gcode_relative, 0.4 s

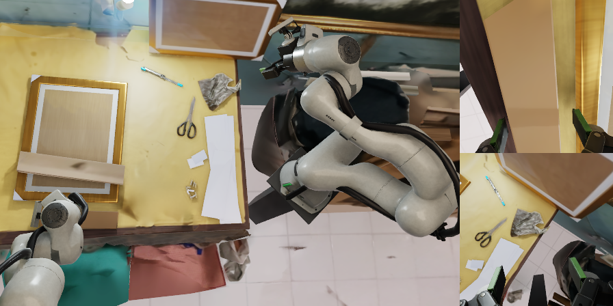R 347 -532 380, 46 0 -89, -1 -100 -1, 88. L 444 223 19, 6 -7 -100, 70 -70 9, 87. Camera 140 137 1513, 7 -30 -95, -69 -70 17

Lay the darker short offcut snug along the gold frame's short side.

T2 G91 G1 X15.3 Y-14.4 Z2.6 A-3.0 B-3.1 C0.2 S87.5
